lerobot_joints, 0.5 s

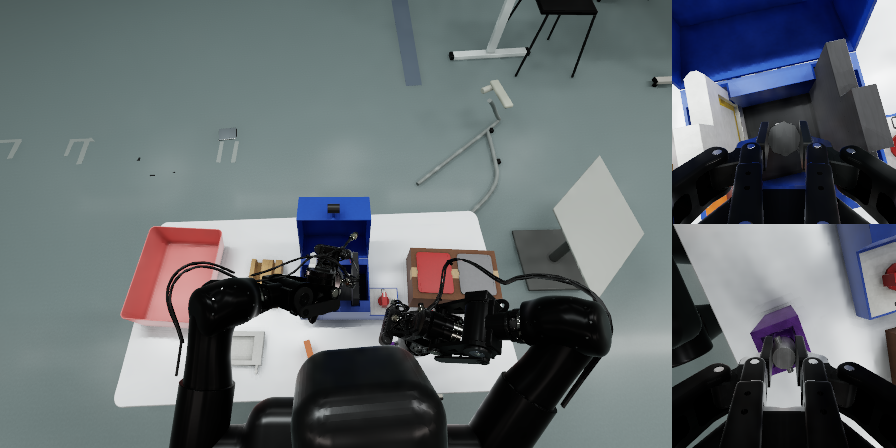R joints 123 -38 -41 128 -70 34 -5, 225 -154 150, 7 16 -98, 94 -34 1, 21. L joints -113 0 33 -80 7 -9 37, 434 6 150, 45 -12 -88, -25 -97 0, 27. Camera 32 2 1157, 49 -1 -87, -3 -100 -1
{"right_j1.pos": 122.6, "right_j2.pos": -37.9, "right_j3.pos": -40.9, "right_j4.pos": 127.8, "right_j5.pos": -70.0, "right_j6.pos": 34.2, "right_j7.pos": -4.6, "right_grip.pos": 24, "left_j1.pos": -113.0, "left_j2.pos": -0.4, "left_j3.pos": 33.4, "left_j4.pos": -80.2, "left_j5.pos": 6.8, "left_j6.pos": -9.2, "left_j7.pos": 36.7, "left_grip.pos": 31}

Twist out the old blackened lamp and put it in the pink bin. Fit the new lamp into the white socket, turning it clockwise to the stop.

{"right_j1.pos": 122.6, "right_j2.pos": -37.9, "right_j3.pos": -40.9, "right_j4.pos": 127.8, "right_j5.pos": -70.0, "right_j6.pos": 34.2, "right_j7.pos": -4.6, "right_grip.pos": 0, "left_j1.pos": -114.4, "left_j2.pos": 0.2, "left_j3.pos": 33.1, "left_j4.pos": -80.7, "left_j5.pos": 6.1, "left_j6.pos": -10.0, "left_j7.pos": 37.0, "left_grip.pos": 0}
